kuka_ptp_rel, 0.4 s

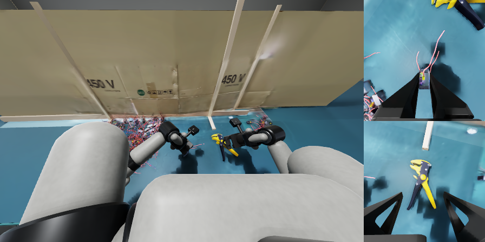R joints 23 38 14 -149 43 83 7, 412 -224 100, 48 14 -86, 28 -96 0, 90. L joints -4 37 -39 -136 31 80 8, 384 31 78, 27 -31 -91, -76 -65 -1, 21. Torso joints 653. Base. Camera 64 58 616, 70 0 -71, 0 -100 0

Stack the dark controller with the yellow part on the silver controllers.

R: GRIP(90.0)
L: PTP_REL {A1 0.00, A2 0.07, A3 -1.12, A4 1.54, A5 -1.19, A6 -2.05, A7 -0.06}
L: GRIP(10.9)
